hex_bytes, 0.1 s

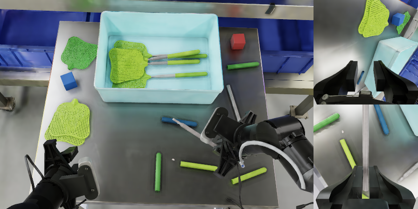R 172 747 231, -25 95 19, 52 -4 85, 8. L -156 731 195, 15 71 69, -22 -65 73, 28. Camera 842, 3 91 41, 100 -3 0

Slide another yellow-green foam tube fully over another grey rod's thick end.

8747BC81880581A7B7FFF7DA80F8047D77F885FAFF
